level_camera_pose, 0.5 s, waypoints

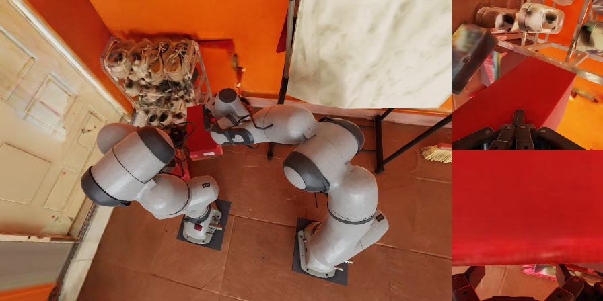R -144 984 572, -22 96 17, -8 -19 98, 88. L -334 974 555, 47 50 73, -5 -81 58, 0. Camera 1326, -11 91 41, 99 12 0
R464746393478596517492481598088 L417744389547550573495419558000

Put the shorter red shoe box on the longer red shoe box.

R446739383475596516487480597088 L407737377547548574493419557000
